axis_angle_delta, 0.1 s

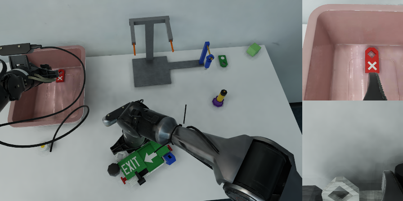R 279 30 49, 2 7 -100, 47 -88 -5, 22. L 516 293 148, 71 -1 -70, -1 -100 -1, 40. Camera 95 1 703, 45 -5 -89, -12 -99 0

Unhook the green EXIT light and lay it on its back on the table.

right position: -0.9 -1.8 -1.7; rotation: -0.81 0.57 -0.15 6.1; gripper: 0.0
left position: 0.0 0.0 0.0; rotation: 0.86 0.00 -0.51 0.1; gripper: 4.1
